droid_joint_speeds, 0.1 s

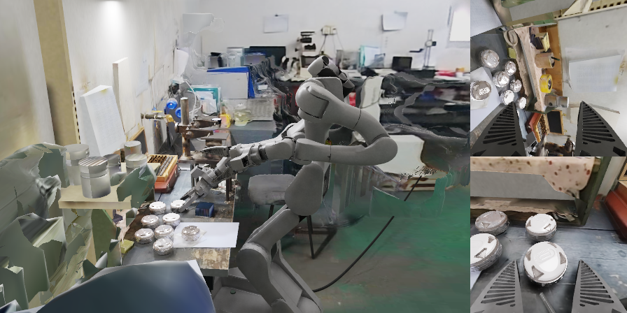R joints -67 -13 -38 -75 27 -34 -8, 637 11 29, 67 32 -67, 43 -90 0, 111. L joints 154 -17 -14 -165 -98 22 25, 364 252 362, 94 -2 -35, 35 -3 94, 119. Camera -328 1662 974, 36 -87 -34, -92 -38 0

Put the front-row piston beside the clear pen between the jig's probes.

[0.06, 0.06, -0.02, 0.16, -0.02, 0.07, 0.02, 0.07, 0.00, 0.00, 0.00, 0.00, 0.00, 0.00, 0.00, 0.01]
